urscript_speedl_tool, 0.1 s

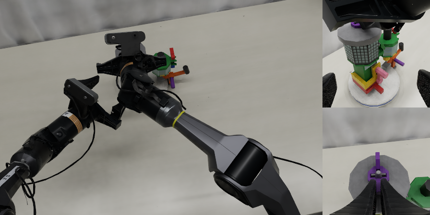R -77 770 502, -12 62 78, 99 2 14, 4. L -127 801 415, 55 34 77, 81 1 -58, 93. Camera 986, 0 91 42, 100 0 0

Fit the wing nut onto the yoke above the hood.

speedl(in_tool([0.019, 0.031, -0.005, 0.35, 0.00, -0.27]), a=5) # right
rq_move(255) # right
speedl(in_tool([0.000, 0.000, 0.000, 0.00, 0.00, 0.00]), a=5) # left
rq_move(17) # left
